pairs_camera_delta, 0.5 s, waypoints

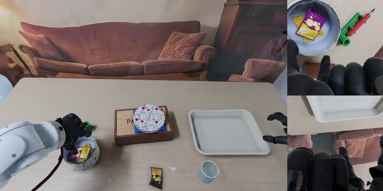R 435 125 560, -62 10 78, -51 70 -50, 66, tips -14 -109 197, -8 -190 202, -6 -136 119, 4 -134 105, 26 -135 103. L -246 172 612, -2 79 62, 28 -59 76, 60, tips -2 117 198, 6 192 198, -1 143 106, 14 142 90, 39 133 86. Camera 686, -1 -69 -73

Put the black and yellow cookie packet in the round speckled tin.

R: position x=+0 y=+0 z=+0 grip=+1 thumb thumb_x=+1 thumb_y=+0 thumb_z=+0 index index_x=+0 index_y=+1 index_z=+0 | L: position x=+151 y=+20 z=-35 rotation rx=+5.1 ry=+31.4 rz=+24.9 grip=+3 thumb thumb_x=+0 thumb_y=+0 thumb_z=+0 index index_x=+0 index_y=+0 index_z=+0
